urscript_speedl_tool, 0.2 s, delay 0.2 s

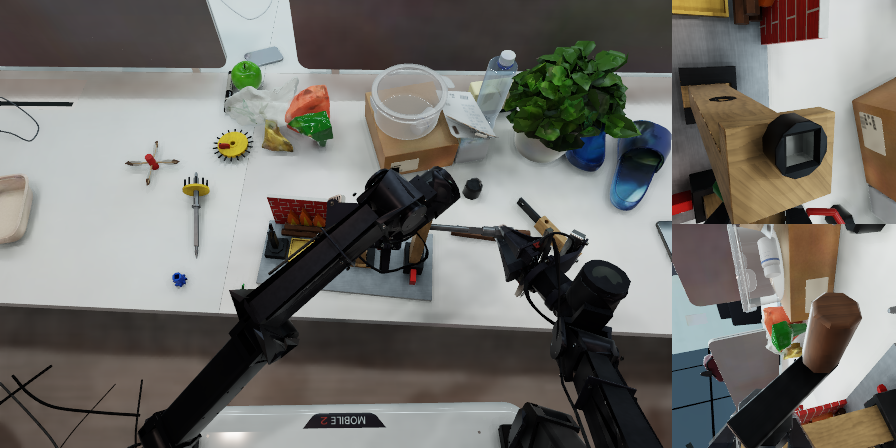R 265 691 347, -41 23 88, -2 97 -26, 22. L 49 694 381, -12 88 46, 9 -45 89, 21. Camera 863, -4 88 48, 100 4 0

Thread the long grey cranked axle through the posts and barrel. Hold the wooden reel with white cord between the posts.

speedl(in_tool([-0.025, 0.000, 0.014, 0.00, 0.00, 0.00]), a=5) # right
rq_move(253) # right
speedl(in_tool([0.000, 0.000, 0.000, 0.00, 0.00, 0.00]), a=5) # left
rq_move(200) # left
